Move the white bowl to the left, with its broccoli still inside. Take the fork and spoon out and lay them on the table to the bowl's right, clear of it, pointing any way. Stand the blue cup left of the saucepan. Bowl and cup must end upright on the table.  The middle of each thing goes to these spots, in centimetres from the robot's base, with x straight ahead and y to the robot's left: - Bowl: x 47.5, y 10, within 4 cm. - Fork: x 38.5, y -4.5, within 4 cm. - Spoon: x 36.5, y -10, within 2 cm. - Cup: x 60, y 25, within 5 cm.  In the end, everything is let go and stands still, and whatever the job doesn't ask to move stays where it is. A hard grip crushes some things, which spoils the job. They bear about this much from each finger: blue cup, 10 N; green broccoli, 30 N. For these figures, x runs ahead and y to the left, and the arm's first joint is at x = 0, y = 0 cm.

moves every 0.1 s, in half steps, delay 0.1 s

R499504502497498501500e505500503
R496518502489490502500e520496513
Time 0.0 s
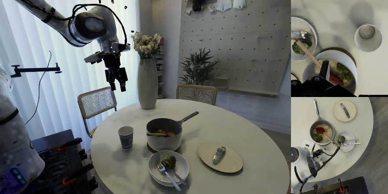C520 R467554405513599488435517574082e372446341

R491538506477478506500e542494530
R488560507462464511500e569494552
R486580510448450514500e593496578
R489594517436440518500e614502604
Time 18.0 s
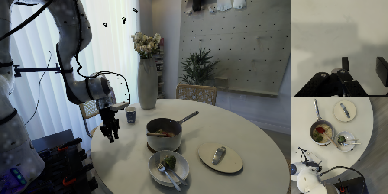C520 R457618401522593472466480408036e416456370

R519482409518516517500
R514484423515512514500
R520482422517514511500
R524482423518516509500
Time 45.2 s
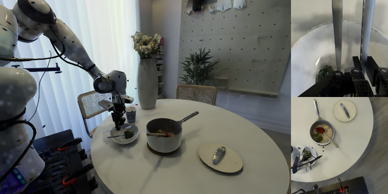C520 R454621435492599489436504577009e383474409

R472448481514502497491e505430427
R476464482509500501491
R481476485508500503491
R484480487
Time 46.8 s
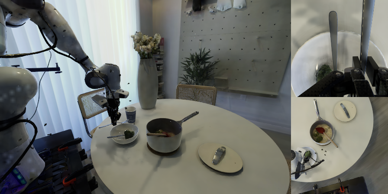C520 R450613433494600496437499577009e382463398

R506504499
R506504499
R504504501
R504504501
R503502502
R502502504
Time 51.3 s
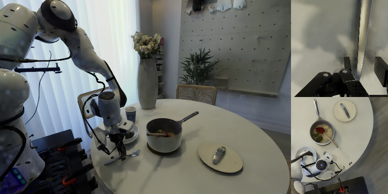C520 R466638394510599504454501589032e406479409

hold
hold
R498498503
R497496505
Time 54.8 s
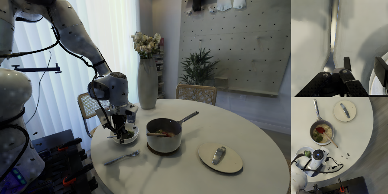C520 R463617403491599505450491586032e400461391

R480484563492500526500
R486496553491500521500
R490504544489500517500
R490510541489500517500
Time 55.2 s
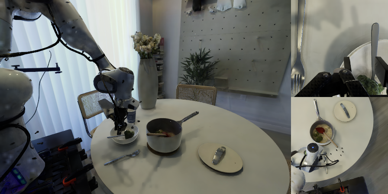C520 R458613415477597507450482585032e399460391

R494514539487500516500
R495518533487500513500
R497518522486500510500
R499520516485502509500e515526529
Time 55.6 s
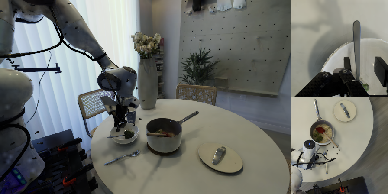C520 R456613422471596506450479584032e399462393

R500518512487502508500e517524525
R500516512487502508500
R500514512489502510500
R500514512489502510500
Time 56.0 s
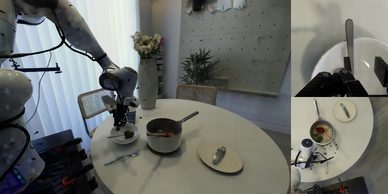C520 R455613425470595505450479584032e399463395

R501516510487502508500
R502516504488502507500
R504518498488502507500
R503516495489502505500
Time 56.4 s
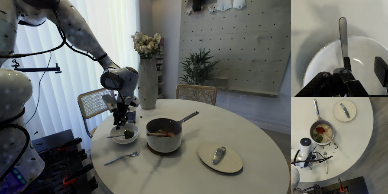C520 R454613427468595505450478584032e400464396

R504516493489502505500
R504514493489502505500
R503514495491502503500
R504510498492502502500
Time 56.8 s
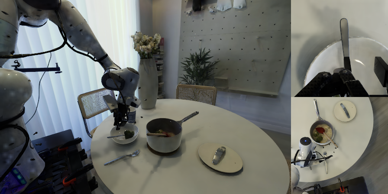C520 R455614426466594503450480584032e400465397

R503506499
hold
hold
hold
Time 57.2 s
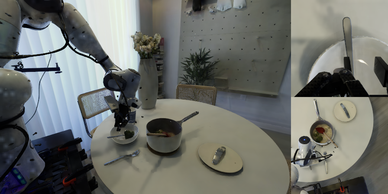C520 R455616426466594500451482585032e401466399

R498496499
R498496499
R498496499
R498496499
R498496499
R498496499
R498496499
R502508501498496499500
R505520503495490497500
R512542510486482493500
R519566515481474490500
R520584513477474487500
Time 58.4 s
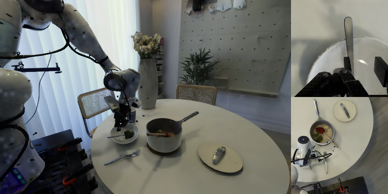C520 R455616426467594497447484583032e401468400

R516594508474476488500
R513588502476480489500
R511578498479482488500
R513556499485488490500
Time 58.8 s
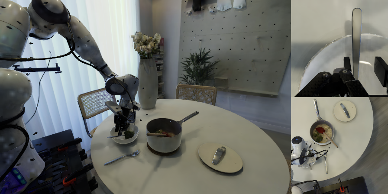C520 R455626427470594484438494578032e400475408

R513538502491494492500
R512524503494496494500
R512516503499498494500
R511512502499498494468
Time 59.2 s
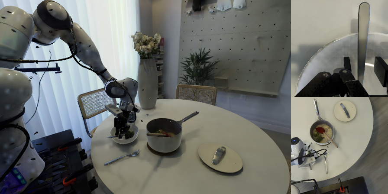C520 R456630427472594479435498576032e399480412

R511512502499498494468
R506512502498498496470
R504512501498498496480
R502510501498500499490
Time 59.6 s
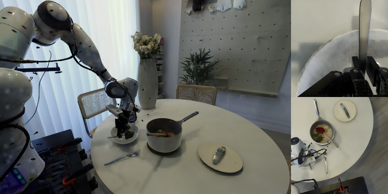C520 R457631427474594479435499576009e399480412

R502508501498500499491
R500508500498500499491
R500508500498500499491
R500508500
R500508500
R500508500
R501508498
R492504504
R485498509
R475486512502500497491
R467472514504500493491
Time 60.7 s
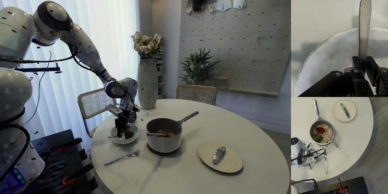C520 R457631428475594478435500576009e398480412

R463448505512500486491
R461422494520502480491e459398420
R459404483526502479491e460378393
R455392478530504479491
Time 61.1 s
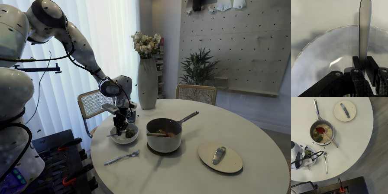C520 R456628431485597481433505574009e393477410

R454400475528504487491
R454416475524502492491
R459442475517502499491
R467462478511502502491
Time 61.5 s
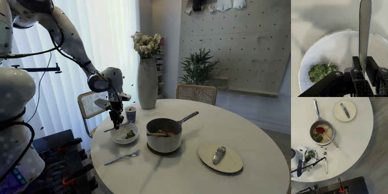C520 R453617430496600492434504575009e389465399

R474476481507502504491
R481482485504502505491
R484484487
R484486487
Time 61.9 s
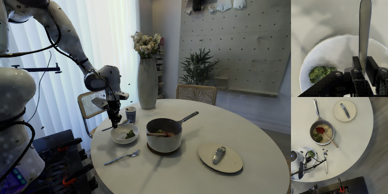C520 R451615429496600494435502576009e389461395

R485486490
R487488494
R491492499
R494496501
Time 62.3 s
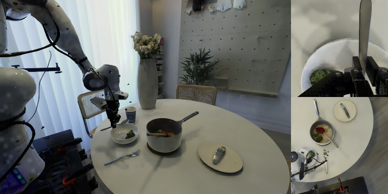C520 R450613427495600495435500576009e389459393

hold
hold
R503504499
R503504499
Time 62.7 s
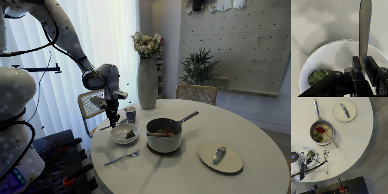C520 R449612427494600496435499576009e389459391

R504504501
R504504501
R504504501
R504504501
R504504501
R504504501
R503502502
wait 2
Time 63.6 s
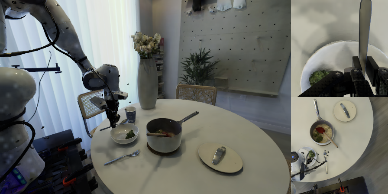C520 R449613427494600495435500576009e389459392

hold
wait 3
R507502483501504498491
R512504467502508497491
R522508441504514493491
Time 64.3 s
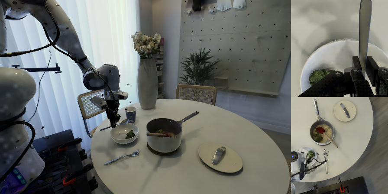C520 R450613427494600495435500576009e389459392

R529512419507520490491
R528512418508520491491
R527514415510518492491
R526514417510516492491
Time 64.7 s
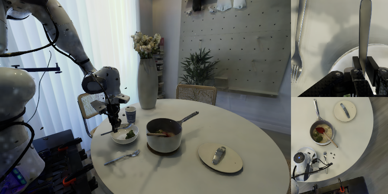C520 R454615417497600495443502582009e392459392

R528516413511514490491
R518510436509510494491
R518514436507506493491
R522518433507504493491
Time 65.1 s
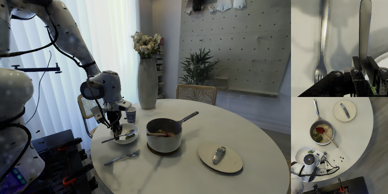C520 R459618405499600498450501586009e397460391

R526526421507504493491e561506483
R521520432503504495491
R524524427502502494491
R528528425500502493491
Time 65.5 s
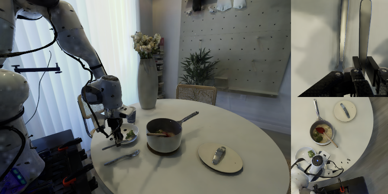C520 R462621396500600501453499588009e404461390

R529534419500502493491
R526528435499500494491
R529534438499500494491
R527536444499500494491
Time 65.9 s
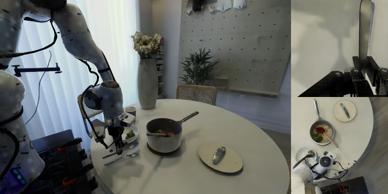C520 R465625386501600503454498589009e411463389

R524538446499500494491
R521534449497500493491
R515534462496500495491
R509534475
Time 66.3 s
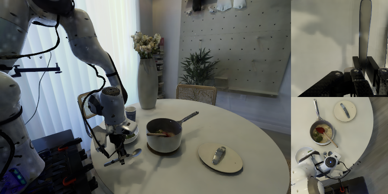C520 R468630379502600503455498589009e417467390

R507532483e533528508
R504530486e532526506
R503524485
R504520483
